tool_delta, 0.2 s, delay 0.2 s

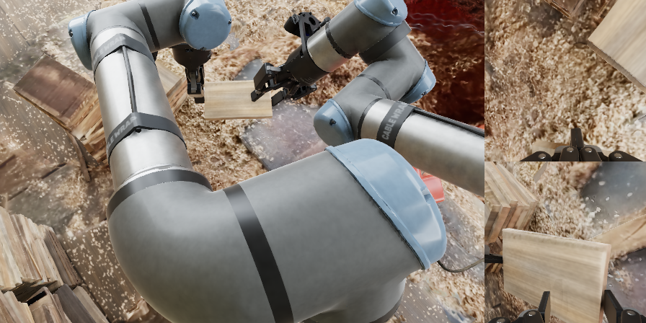R 46 705 427, -58 81 -7, 80 58 12, 53. L -98 711 431, 1 97 -26, -3 26 97, 0. Camera 811, 0 93 37, 100 0 0

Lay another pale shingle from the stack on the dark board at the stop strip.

R495522488502493491499 L467488510500497490500
